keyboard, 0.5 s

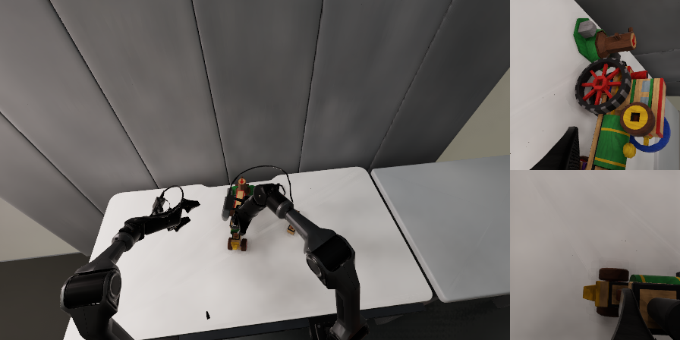R -95 800 436, -53 85 4, 8 0 100, 31. L -264 805 488, 59 53 61, 52 -83 22, 90. Camera 1007, -2 76 65, 100 3 0

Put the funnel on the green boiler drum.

R> f4 x31
